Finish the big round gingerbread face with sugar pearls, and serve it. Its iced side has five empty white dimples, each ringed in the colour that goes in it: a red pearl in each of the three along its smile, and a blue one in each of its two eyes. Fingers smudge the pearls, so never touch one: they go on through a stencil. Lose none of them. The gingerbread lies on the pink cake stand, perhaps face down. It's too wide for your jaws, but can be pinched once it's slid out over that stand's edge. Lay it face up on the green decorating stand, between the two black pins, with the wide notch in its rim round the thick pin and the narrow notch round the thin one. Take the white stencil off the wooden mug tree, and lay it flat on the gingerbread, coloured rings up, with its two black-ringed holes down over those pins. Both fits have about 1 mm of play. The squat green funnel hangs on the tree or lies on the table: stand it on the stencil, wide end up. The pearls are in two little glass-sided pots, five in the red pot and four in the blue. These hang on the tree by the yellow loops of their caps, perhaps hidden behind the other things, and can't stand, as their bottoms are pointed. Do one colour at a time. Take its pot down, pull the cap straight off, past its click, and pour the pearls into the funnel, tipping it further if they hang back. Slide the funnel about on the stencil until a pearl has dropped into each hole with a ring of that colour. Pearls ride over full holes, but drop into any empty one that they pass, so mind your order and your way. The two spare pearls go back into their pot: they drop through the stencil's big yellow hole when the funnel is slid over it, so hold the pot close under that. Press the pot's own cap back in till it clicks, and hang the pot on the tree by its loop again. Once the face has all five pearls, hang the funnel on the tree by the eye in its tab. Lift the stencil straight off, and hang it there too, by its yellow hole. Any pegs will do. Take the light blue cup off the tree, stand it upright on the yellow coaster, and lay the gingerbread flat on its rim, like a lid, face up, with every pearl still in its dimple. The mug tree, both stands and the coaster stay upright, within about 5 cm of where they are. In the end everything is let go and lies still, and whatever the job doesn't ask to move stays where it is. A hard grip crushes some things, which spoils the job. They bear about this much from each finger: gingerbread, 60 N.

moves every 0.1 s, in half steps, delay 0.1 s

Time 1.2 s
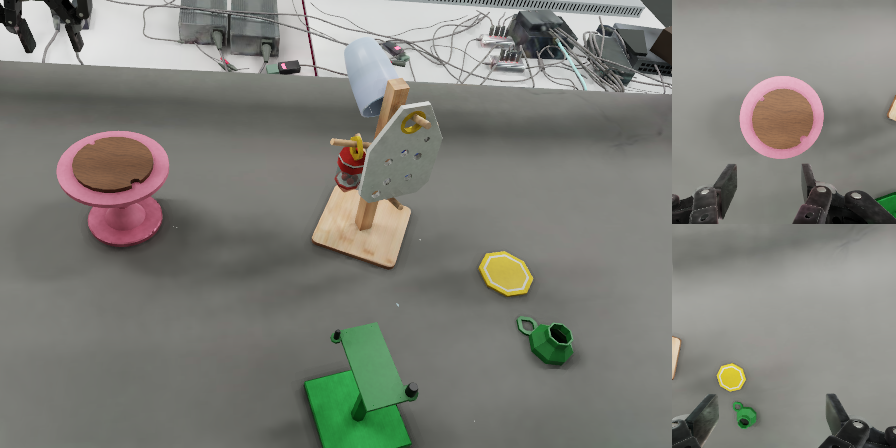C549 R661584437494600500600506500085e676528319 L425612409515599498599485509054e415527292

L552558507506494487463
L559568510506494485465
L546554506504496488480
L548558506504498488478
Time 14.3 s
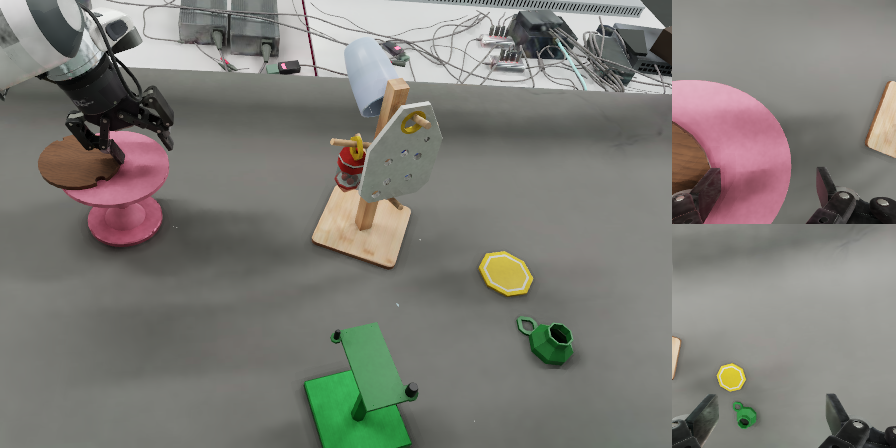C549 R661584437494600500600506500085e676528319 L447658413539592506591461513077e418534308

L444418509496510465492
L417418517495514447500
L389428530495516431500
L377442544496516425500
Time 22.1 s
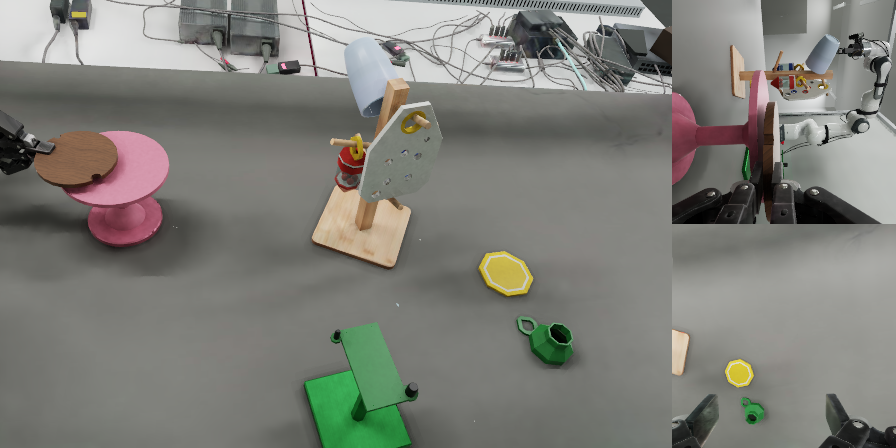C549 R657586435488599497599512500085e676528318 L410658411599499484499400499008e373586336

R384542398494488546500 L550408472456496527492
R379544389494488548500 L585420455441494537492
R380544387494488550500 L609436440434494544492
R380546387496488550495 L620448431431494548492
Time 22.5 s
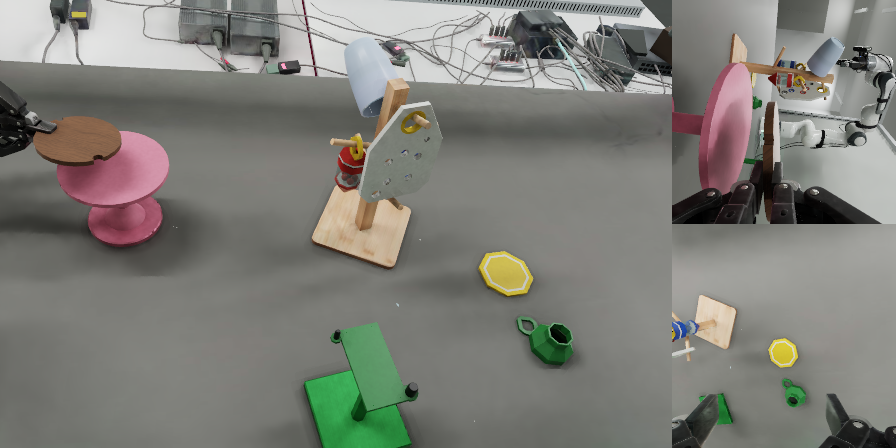C549 R639593423466594490594534504085e676527311 L415647410598506482509402517008e378574334

R381548390495490552495 L619454423429492549492
R383548390495490552482 L611460420431492549492
R383546390495490552486 L605464419431492549492
R385544392496490550474 L601466420431492549492
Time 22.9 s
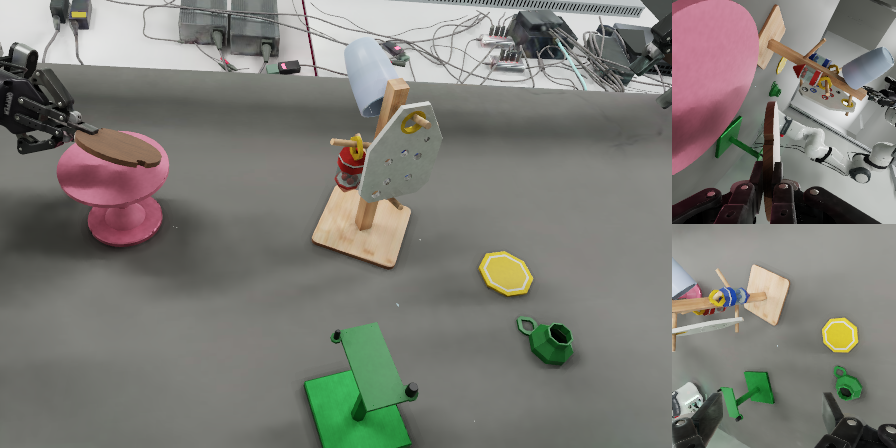C549 R620601408444581482582557507074e677526304 L433641403595521476530418549008e391556329

R385542394496492550485 L599470424431492549492
R384542396496492550474 L596474426433492550492
R386542396494492550483 L594476428433492550492
R388542399494492550480 L592480429435492550492
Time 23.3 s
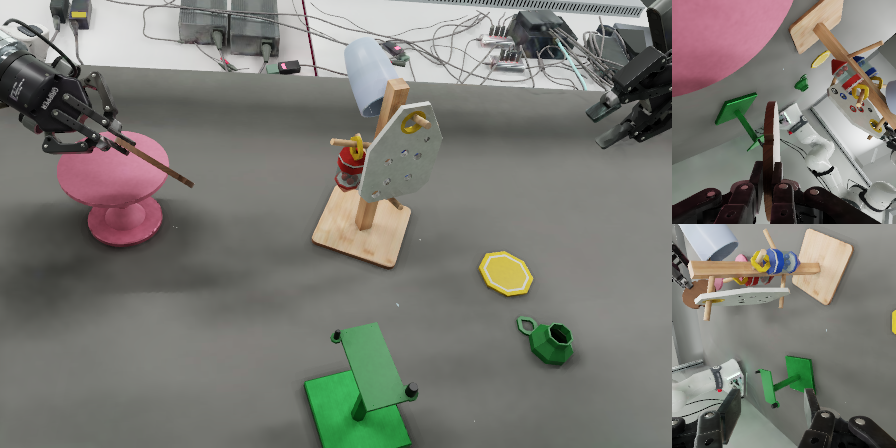C549 R604607395429566475566574508053e678526301 L447636395589530467545444570008e401547323

R388542401494494550492 L590482431435492550492
R385544404494494550493 L589484433435494550492
R385550408494492550500 L589484435435494550492
R382554412492492547500 L589486435435496550492
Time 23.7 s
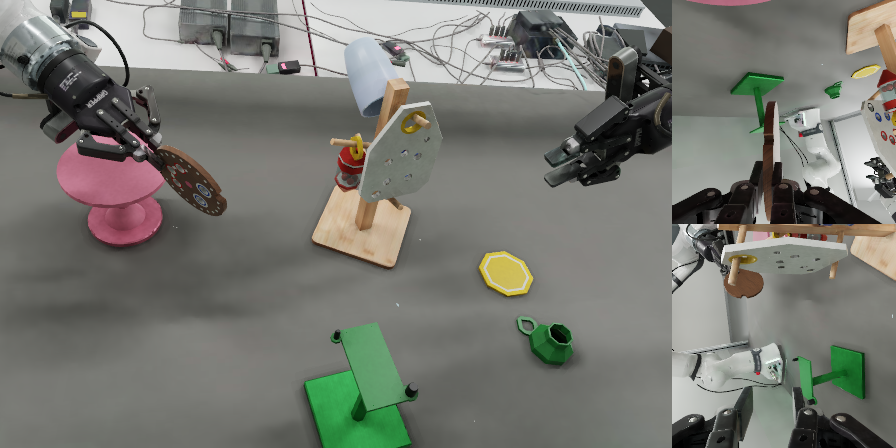C549 R584614377415541468541591506034e677527302 L463633385580537453555487583008e409542320

R380556414490490547500 L587484435435496548492
R382554416490490547500 L587482435435498548492
R383552420490490547500 L584480440435498546492
R398544434491492541500 L586482445434498546492
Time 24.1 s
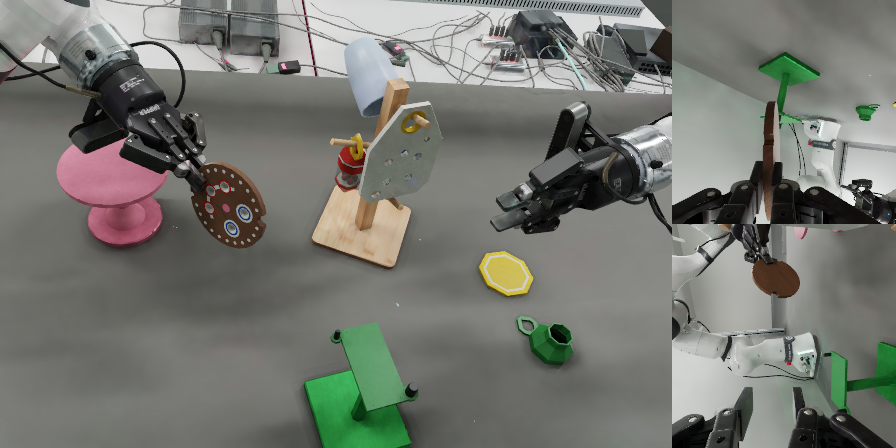C549 R567621363410518461518598504034e671527313 L478632376571537440553528580008e416542320

R410534448494494533500 L587486449434498546492
R422518468495498522500 L591492453432498546492
R428504481498500514500 L595494456432498546492
R449494491501502508500 L598494460430496543492
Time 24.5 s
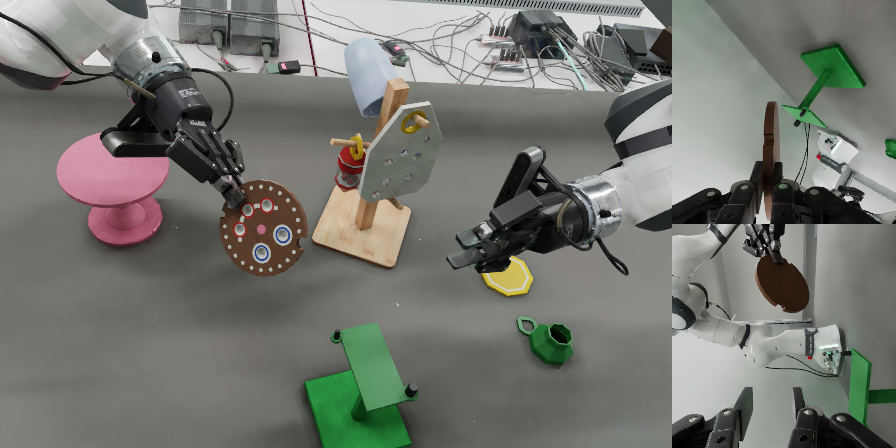C549 R555628353410503457503600500034e662531325 L491629367562531428543563564008e421544322

R466490498501502504500 L604490463430494541492
R481492504 L604488463430494541492
R487496506 L606486463430494541492
R489496507 L603486465430494541492
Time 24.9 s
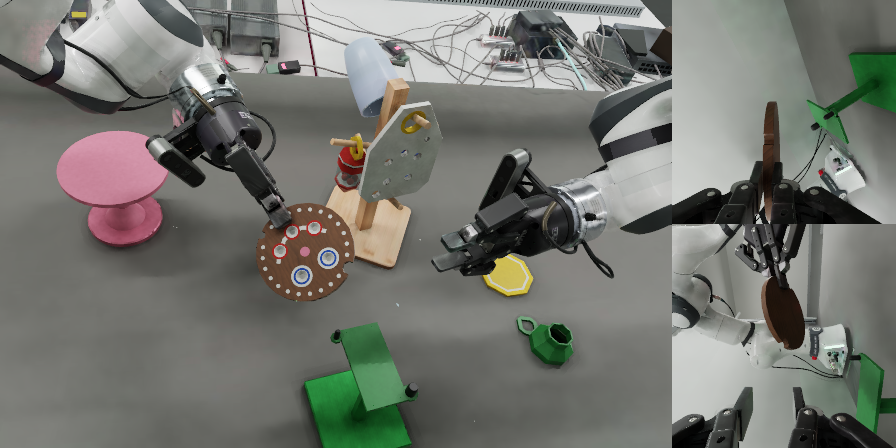C549 R551627352410501456502600499034e660532326 L503629360557520420528586542008e426549326

R489496505 L599484467432494540492
R490498503 L582486472443496533492
R492500501 L567486481452496528492
R494500499 L543486494469496518492
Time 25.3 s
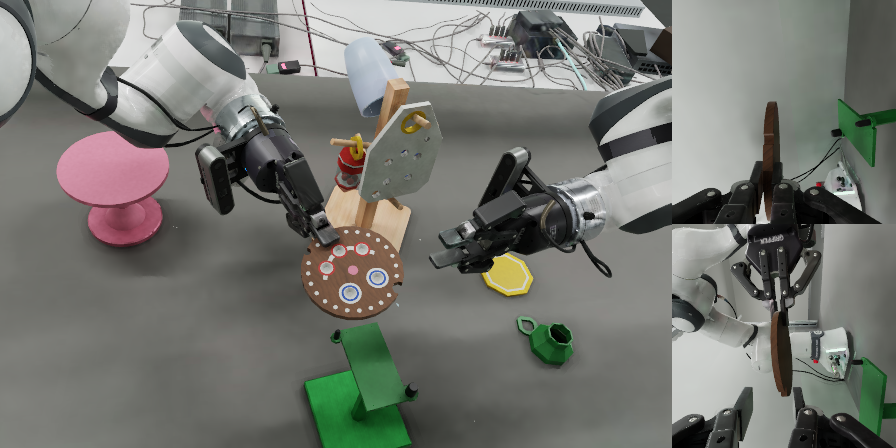C549 R550627353409501458501600499034e659532326 L518628353554504416507599510008e432555330

L526486501480494512492
L515484506487494506492
L511484508490494503492
L511484508492494503492
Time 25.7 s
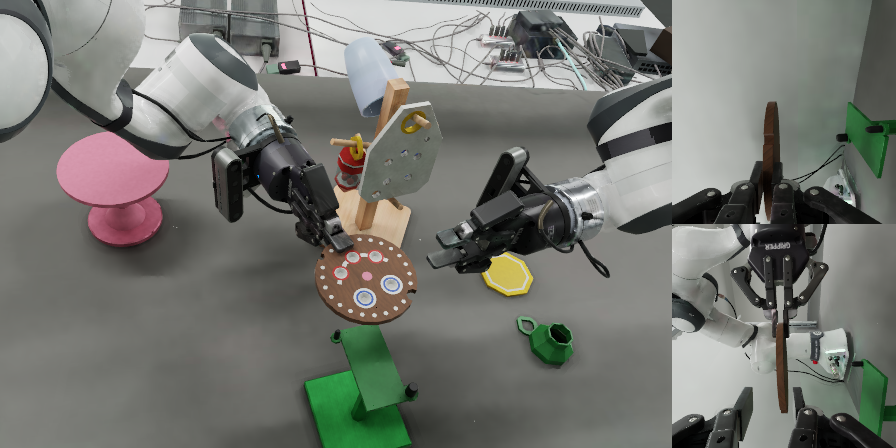C549 R549627353409501458501600500034e659532326 L521629352554501416502600502008e434557331

L511484508492494503492
L507488505494496501492
L504492503
L502494502
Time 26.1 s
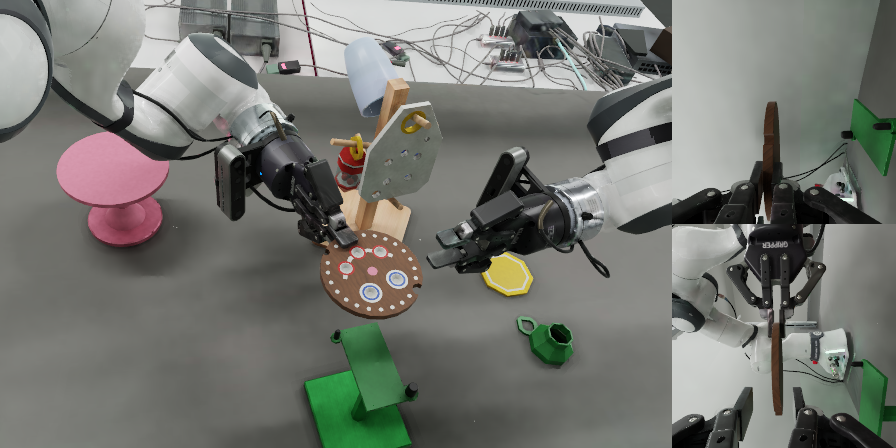C549 R549627353409501458501600500034e659532326 L523627353555499417501600500008e434557331

hold
hold
hold
hold
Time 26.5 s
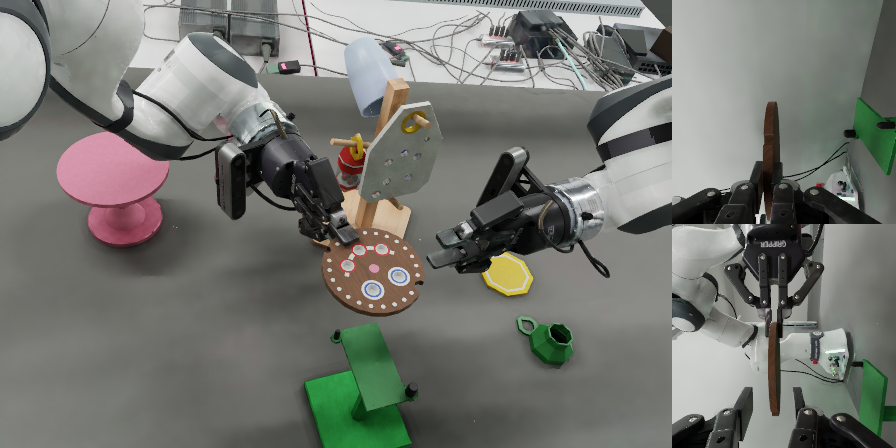C549 R549627353409501458501600500034e659532326 L523626353556499417501600499008e434557331

hold
hold
R491498495
R479496491502502502500
R471496488
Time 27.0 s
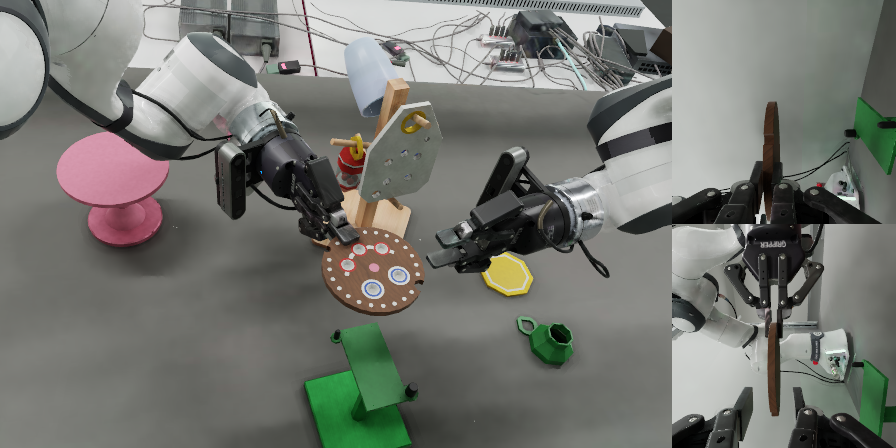C549 R549627353409501458501600500034e659532326 L523626353556498417501600499008e433557331

R470496486
R472498486
R473500488
R475502491
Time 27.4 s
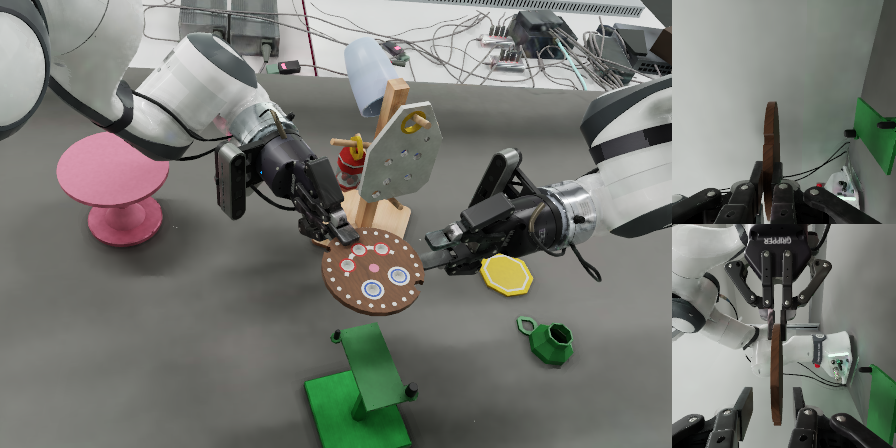C549 R545626351409500459500600501034e658531325 L523626353556498417501600499008e434557331

R477504491
R481504493
R482506496
R484506498
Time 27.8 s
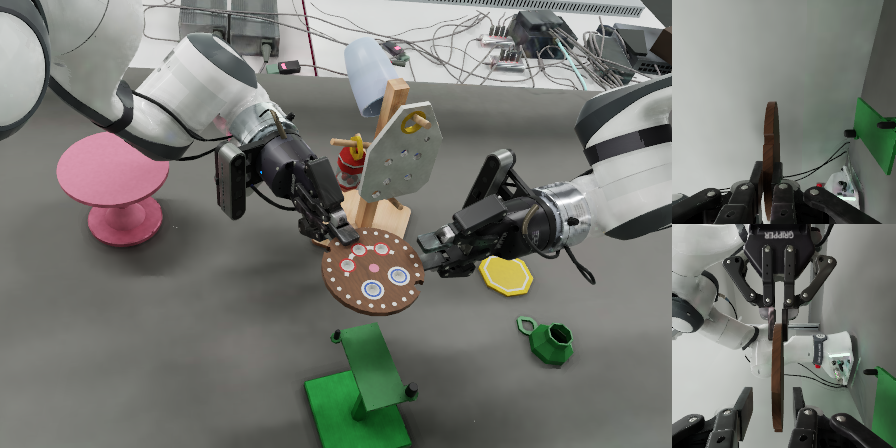C549 R542625349409500459500600501034e658531325 L523626353556498417501600499008e434557331

R486506498
R488506500
R490506501
R490508501
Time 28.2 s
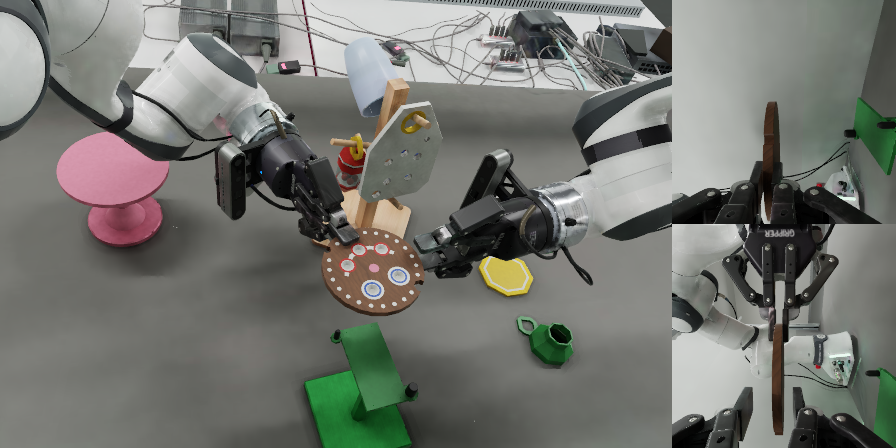C549 R541625349409501459500600501034e657532325 L523626353556498417501600499008e434557331

R490508499
R490508499
R490506499
R490504499
R492504499
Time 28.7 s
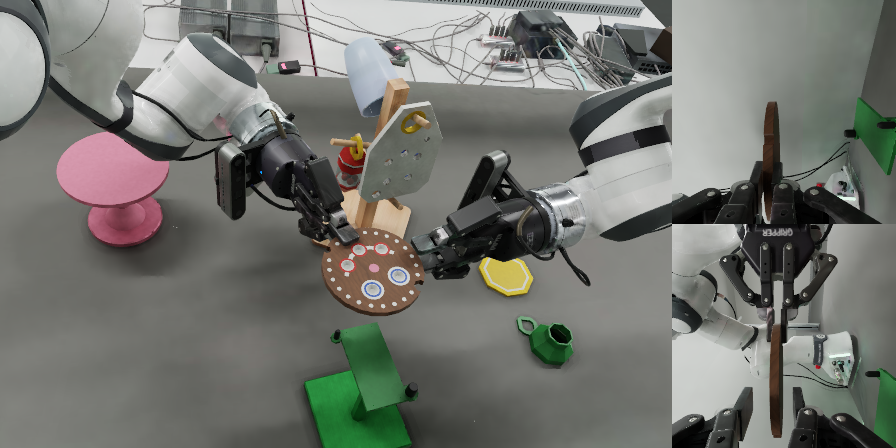C549 R541625348409500459500600501034e657532325 L523626353556498417501600499008e434557331

R492504499
R494504499
R494502499
R494502499
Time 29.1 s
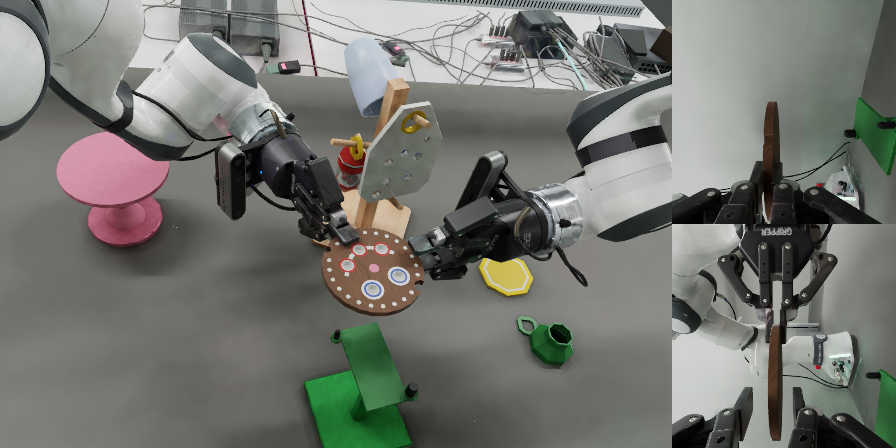C549 R540626348409500459500600501034e656532326 L523626353556498417501600499008e434557331

R494502499
R496502499500500500466
R496502499500500500466
R498502500500500500466
R498502500500500500481
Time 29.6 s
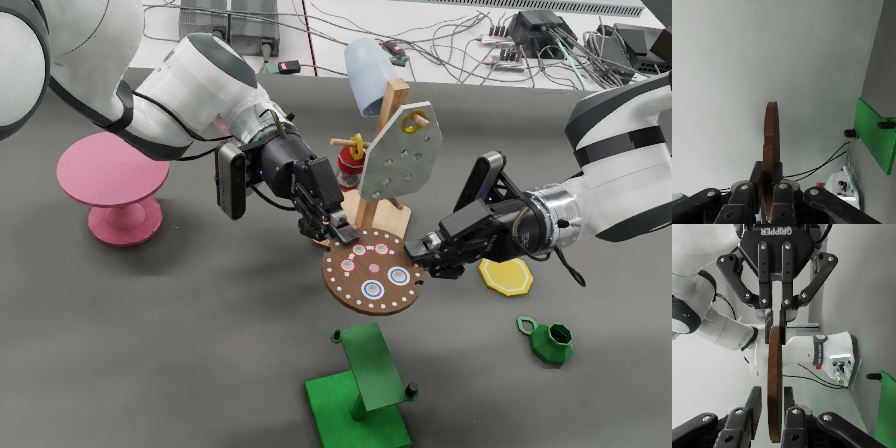C549 R539626348409500459500600501019e656532326 L523626353556498417501600499008e434557331

R500502500500500500492
R500502500500500500492
R500502500500500500492
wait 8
L500500498500500500526
L500500498500500500526
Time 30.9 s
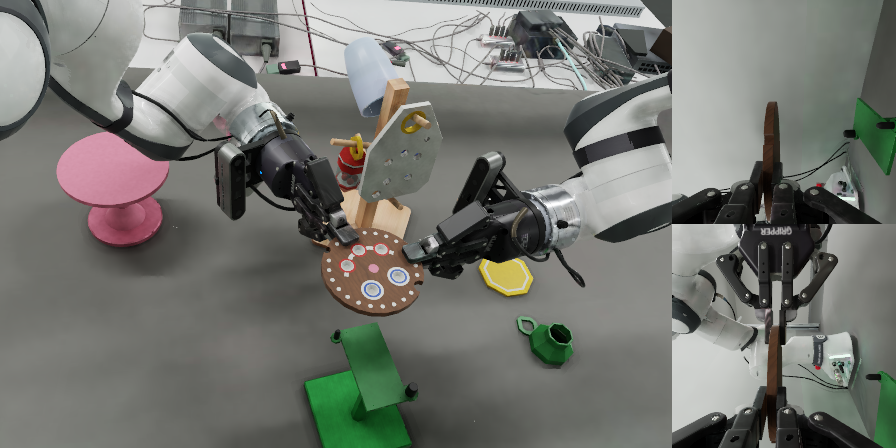C549 R539626348409500459500600501008e656532326 L523627353556498417501600499008e434557331

L500500498500500500526
L500500498500500500514
R500492502
R500490500
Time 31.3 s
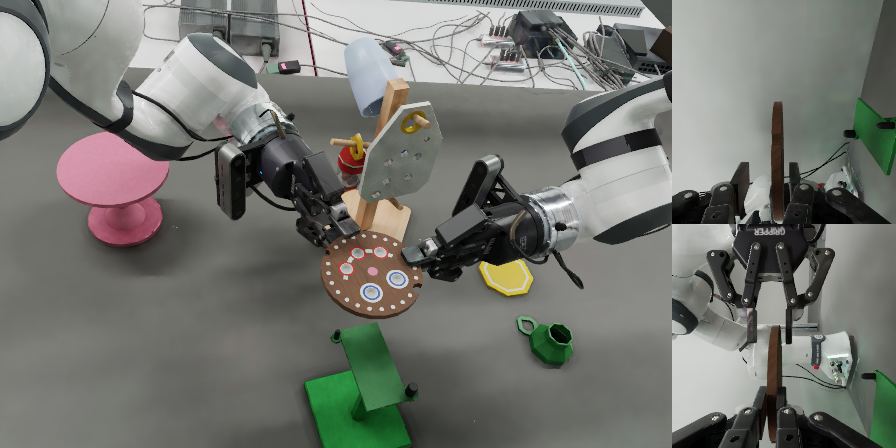C549 R539627348409501459501600500008e655533327 L523627353556498417501600499034e434557331

R500490500
R502492498
R502492498
R503494496
R503494496
R503494496
R502494498
R504494499
R504494499
R504494499
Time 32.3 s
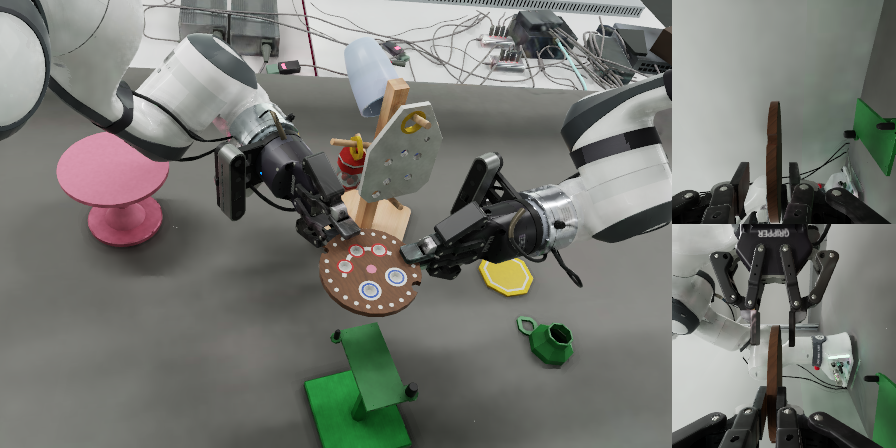C549 R538627348409501459500600501008e655533326 L523627353556498417501600499034e434557331

R504496499 L490500513
R504498499 L482500526
R504500499 L471500541
R504502497 L462500556
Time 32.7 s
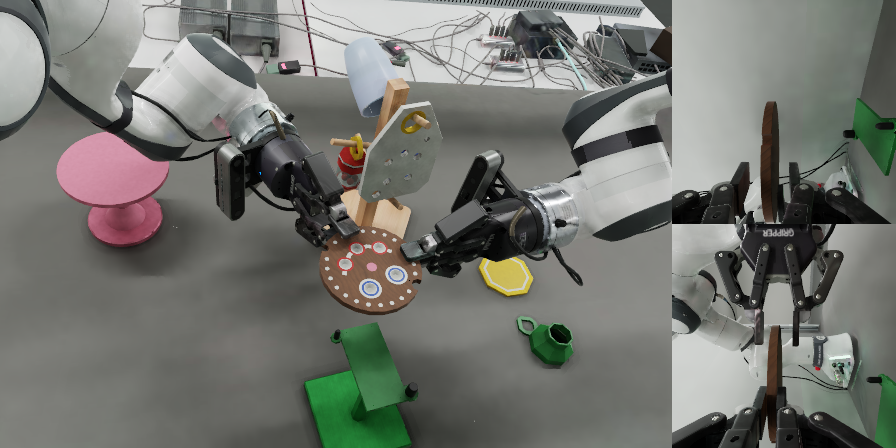C549 R538626349409500459500600501008e656532326 L523627353556498417501600499034e433557331

R504502499 L451500570
L443504581
L447508580
L452510574
